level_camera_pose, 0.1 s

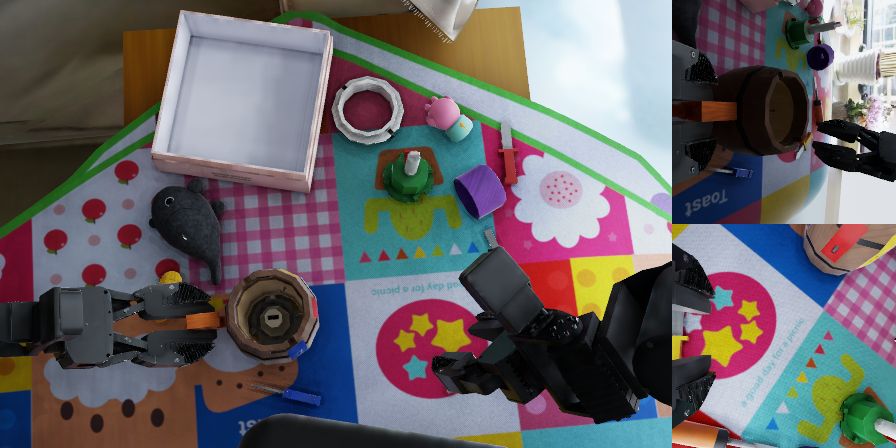R 144 1063 111, -36 91 19, 72 14 68, 38. L -150 1048 133, 88 47 10, 12 0 -99, 16. Camera 1115, 0 97 23, 100 0 0
R536766278464591519572514568038 L462762283588547510512500401016

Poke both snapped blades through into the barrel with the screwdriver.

R543765283476596516579510560039 L463762283587548509511499401000
